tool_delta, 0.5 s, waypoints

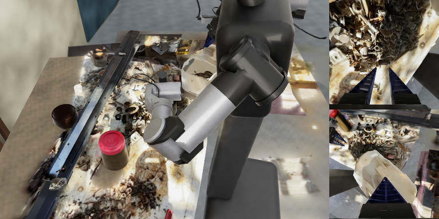R 199 782 1155, -52 81 -27, -22 18 96, 0. L 19 922 748, 7 97 24, 95 -14 28, 38. Camera 985, 0 73 68, 100 0 0

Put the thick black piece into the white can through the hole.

R500500500500501499500 L500504504513497436501
